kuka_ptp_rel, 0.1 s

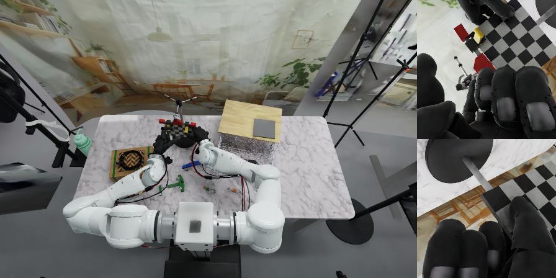R joints -36 -72 3 -73 21 24 -36, 577 92 183, 29 93 -23, -94 32 9, 6, tips 10 -133 189, 20 -140 179, 11 -119 113, 15 -111 103, 21 -115 96. L joints 69 -29 -35 -122 -24 22 51, 482 143 304, 54 -83 -14, 82 56 -9, 59, tips -48 120 204, -37 186 204, -11 118 119, -7 115 105, 2 117 92. Camera -141 -50 1289, 52 2 -85, 2 -100 -1

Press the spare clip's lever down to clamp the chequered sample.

R: GRIP(0.0)
L: PTP_REL {A1 -0.45, A2 -2.83, A3 1.20, A4 1.46, A5 1.31, A6 0.96, A7 0.49}
L: GRIP(60.4)
